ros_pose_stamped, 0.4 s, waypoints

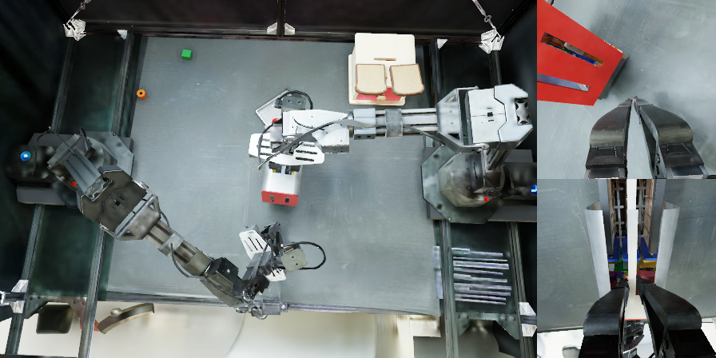R -13 -18 158, -1 1 -100, -10 -99 -1, 7. L -128 -5 43, 75 -33 -58, -65 -50 -57, 0. Camera -277 1 1035, 26 2 -97, 4 -100 -1
right_pose: {position: {x: -0.0130, y: -0.0177, z: 0.1578}, orientation: {x: -0.999, y: 0.052, z: 0.004, w: 0.007}}
right_gripper: {position: 0.0072}
left_pose: {position: {x: -0.1284, y: -0.0047, z: 0.0434}, orientation: {x: -0.738, y: 0.494, z: -0.453, w: 0.082}}
left_gripper: {position: 0.0000}

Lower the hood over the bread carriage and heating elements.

right_pose: {position: {x: -0.0090, y: -0.0172, z: 0.1480}, orientation: {x: -0.999, y: 0.054, z: 0.003, w: 0.005}}
right_gripper: {position: 0.0000}
left_pose: {position: {x: -0.1279, y: -0.0041, z: 0.0426}, orientation: {x: -0.738, y: 0.493, z: -0.453, w: 0.081}}
